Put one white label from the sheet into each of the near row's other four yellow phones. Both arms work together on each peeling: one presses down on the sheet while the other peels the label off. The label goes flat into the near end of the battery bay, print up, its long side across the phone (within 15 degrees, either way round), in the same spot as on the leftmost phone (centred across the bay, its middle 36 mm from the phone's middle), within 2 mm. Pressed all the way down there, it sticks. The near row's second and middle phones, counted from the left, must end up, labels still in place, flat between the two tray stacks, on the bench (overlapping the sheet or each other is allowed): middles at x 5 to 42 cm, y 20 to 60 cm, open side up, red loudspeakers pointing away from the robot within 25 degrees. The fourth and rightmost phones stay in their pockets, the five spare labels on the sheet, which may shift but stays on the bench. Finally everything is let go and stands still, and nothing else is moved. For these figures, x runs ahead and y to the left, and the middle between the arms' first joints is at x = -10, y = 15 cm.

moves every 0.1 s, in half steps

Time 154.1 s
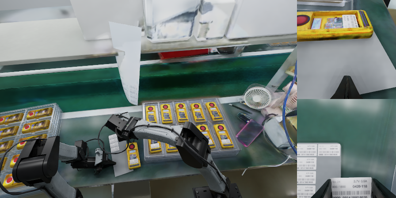C550 R467691353483585550595501532043 L451712318589544512513499401000

R563462487 L488510499501502518500
R563460485 L488496499499502514500
R570466482504502500500 L490484499497500510500
R588472475 L492472499498498506500
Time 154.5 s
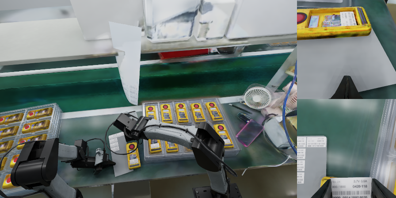C550 R477685350483585550595501531043 L451711317587548510512499401000

R570474484 L496470502
R570480484504508498500 L492456505
R576494480504510498500 L487444507498494502500
R594506474504514496500 L483430509500492504500
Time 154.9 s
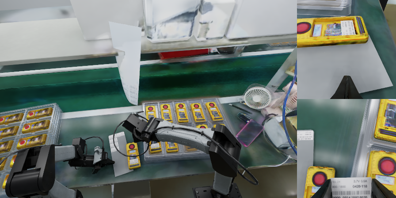C550 R488682347484584552596500529043 L450705318587549511513500401000

R576502480504512498500 L486442505498492502500
R573496486506516500500 L476446500493490509500
R577498486508518501500 L464448497489486515500
R596508478506520498500 L454440500490482521500
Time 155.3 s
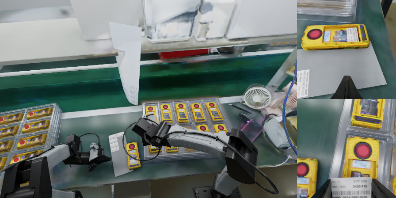C550 R499682343487583554597500524043 L446697319584552516518501402000

R578506482506518498500 L464450499493486517500
R576504484506518500500 L464456495488486519540
R582506483506518498500 L460458493486486521540
R598514476504520496500 L450450496488482525540
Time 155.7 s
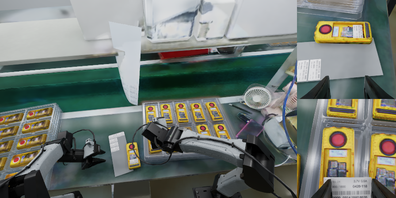C550 R510682340490581557599500517043 L441690320577560520525501403043

R580508482504518498500 L460456497492486521518
R572520484498516496500 L458456493490484521529
R565534485493514493500 L459458491486484523521
R566544483489512491500 L454454496488484523511
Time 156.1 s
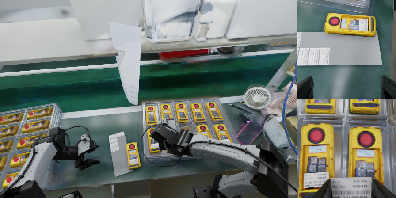C550 R519683339494581558600501510043 L435683320569568523531501405076

R551544486487510493500 L458456497490486521513
R533542487484506495500 L464464493491486517512
R523540488484502497500 L471470490493488515506
R517538485484502497500 L479474492495490514500
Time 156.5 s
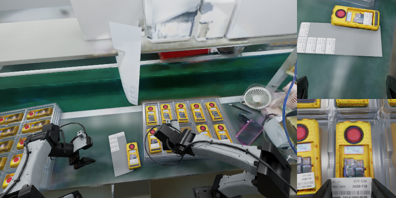C550 R523686339496583556600500506043 L430679320563574524536499407087

R515538485484500495500 L480476494497492512507
R511538487486500495500 L480476496497492512507
R511540487486498495500 L478474498499492510500
R511536489486498495500 L480476500499492510500
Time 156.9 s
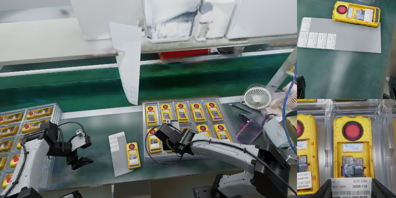C550 R524688339497585553600501505043 L429677320559577523538499408094

R511536489486498495500 L484480499501494508500
R509536489486498495500 L490486499502496506500
R509532489488498495500 L490486499502496504500
R509528489490498495500 L490486501504496504500
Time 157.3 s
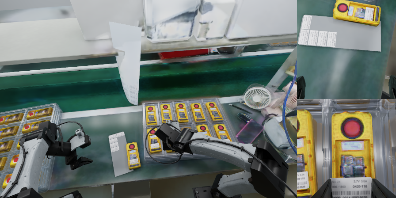C550 R524690339497587550600500505043 L428676319558578523539498408094

R509524489492498495500 L492486501504496504500
R509524489492498495500 L494488502504498504500
R509524489492498495500 L496492500
R509522489492498495500 L498496500
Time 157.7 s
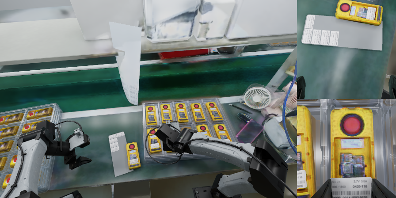C550 R524691338498588548600500506043 L427675320556579525540500408094

R507514493
R504506496
hold
hold
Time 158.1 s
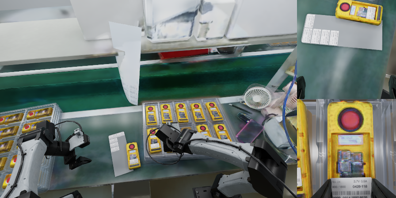C550 R525693337498588547600499506043 L427675320556579525540500409094

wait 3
R502504500
R504510500500502500500
R502512502
R498512504
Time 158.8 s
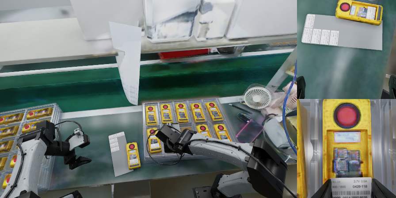C550 R526694337499589546600498506043 L427675320556579525540500409094

R496510506
R496508504
R496506504
R496504504
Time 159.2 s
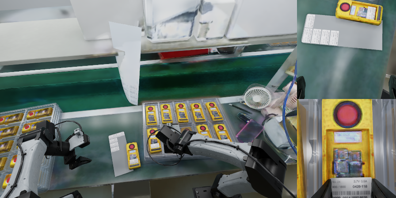C550 R526696337499589546600498506043 L427675320556579525540500409094

R496504504
R498502502
hold
hold
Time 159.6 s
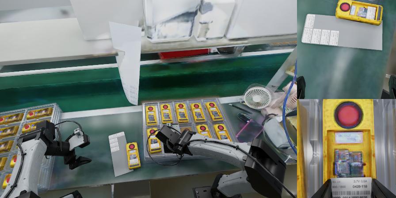C550 R525696337498589547600499506043 L427675320556579525540500409094

R498502502502502500514
R498500502502502500511
R500492500500498500506
R502480500502496500500
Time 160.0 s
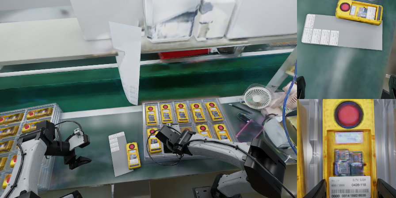C550 R525696337498589546600499506055 L427675320556579525540500409094

R500470500500484500500
R500458500500472500500
R494456500500464502500
R488458497502458502500
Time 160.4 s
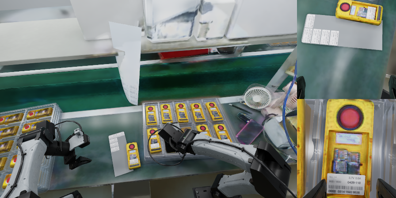C550 R526694337495589546599498514055 L427674320556579525540500409094

R484470497500454502485
R484480497500452502485
R486492497500452502476
R486502495500450502482
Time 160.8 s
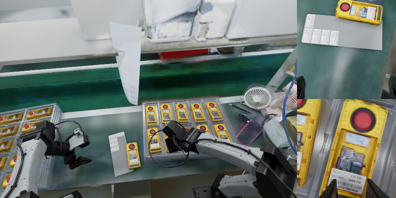C550 R526693337486590542593498536028 L427674320556579525540500409094

R484510495502452504491
R484510497502456506500
R482500501503466508500
R480494502505476508500
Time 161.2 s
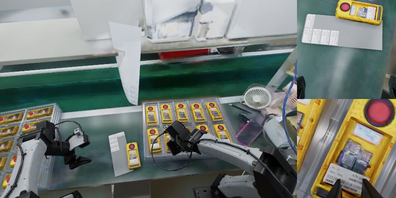C550 R526697336481591536586498551023 L427674320556579525540500409094

R480494504507486509500
R482494503505490508500
R484498503505494508500
R486502501504494506500
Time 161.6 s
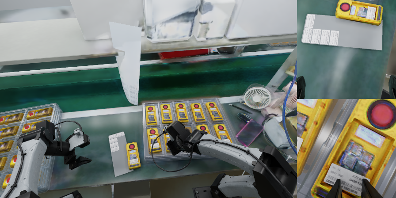C550 R526697337479590538585498553023 L427674320556579525540500409094

R488506499502494506500
R490510501502496506500
R490510499502496504500
R488510499502494504500
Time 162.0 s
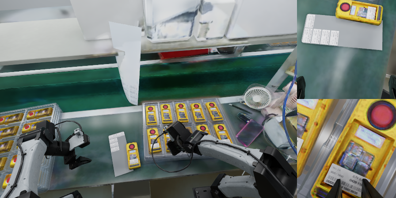C550 R526697337478590538584498553023 L427674320556579525540500409094

R488510499500494504500
R490510499500496504500
R490510499500496504500
R488510499500494504500
R490510499500494504500
R488510497500494504500
R494490500500494504500
R500472500500494504500
R500462500500494504500
R498452502
